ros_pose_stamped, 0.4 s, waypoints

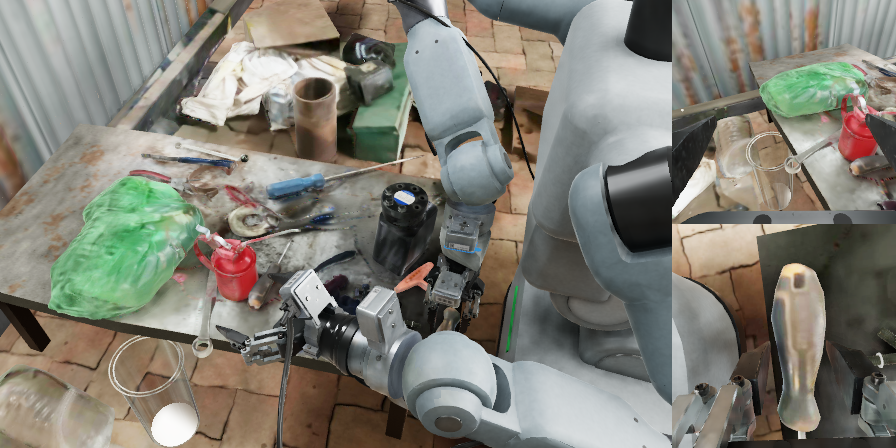R 157 146 20, -3 34 -94, 100 -5 -5, 43. L 421 331 246, 93 -26 -26, -27 -96 -4, 101. Camera 169 717 859, 21 -66 -72, -95 -31 0
right_pose: {position: {x: 0.1571, y: 0.1456, z: 0.0197}, orientation: {x: -0.715, y: -0.676, z: -0.107, w: 0.139}}
right_gripper: {position: 0.0428}
left_pose: {position: {x: 0.4211, y: 0.3309, z: 0.2457}, orientation: {x: 0.784, y: -0.121, z: 0.605, w: 0.070}}
left_gripper: {position: 0.1014}

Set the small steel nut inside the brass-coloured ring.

right_pose: {position: {x: 0.1574, y: 0.1462, z: 0.0374}, orientation: {x: -0.716, y: -0.676, z: -0.108, w: 0.138}}
right_gripper: {position: 0.0432}
